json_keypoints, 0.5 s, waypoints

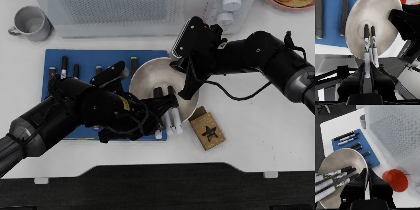R 339 -55 147, 22 59 -78, 89 -45 -9, 6. L 203 -9 168, -3 -50 -86, 32 -82 47, 13. Camera 84 -9 856, 23 0 -97, -2 -100 0
{"right": {"points": [312.3, -126.2, 240.5, 327.1, -49.6, 148.4, 350.1, -61.2, 146.1]}, "left": {"points": [206.8, 51.3, 272.2, 208.5, -22.4, 176.0, 198.1, 4.5, 160.8]}}

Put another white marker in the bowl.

{"right": {"points": [311.5, -125.3, 241.5, 329.6, -50.7, 148.8, 347.4, -59.7, 147.2]}, "left": {"points": [210.5, 49.4, 280.9, 208.7, -21.5, 183.5, 202.5, -5.1, 173.8]}}
